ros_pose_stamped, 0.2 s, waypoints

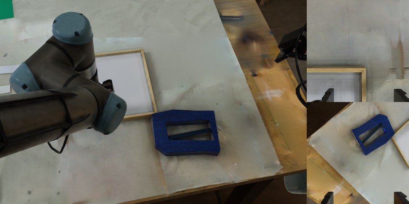R 436 -344 301, 34 19 -92, 46 82 34, 87. L 517 103 29, 0 1 -100, -14 99 1, 87. Camera 5 -12 872, 53 -6 -84, -4 -100 5
right_pose: {position: {x: 0.4355, y: -0.3442, z: 0.3007}, orientation: {x: 0.265, y: 0.944, z: 0.140, w: 0.141}}
right_gripper: {position: 0.0871}
left_pose: {position: {x: 0.5172, y: 0.1031, z: 0.0292}, orientation: {x: 0.072, y: -0.997, z: -0.004, w: 0.001}}
left_gripper: {position: 0.0870}

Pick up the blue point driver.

right_pose: {position: {x: 0.4521, y: -0.3096, z: 0.2189}, orientation: {x: 0.416, y: 0.888, z: 0.185, w: 0.054}}
left_pose: {position: {x: 0.5173, y: 0.1028, z: 0.0290}, orientation: {x: 0.072, y: -0.997, z: -0.004, w: 0.001}}
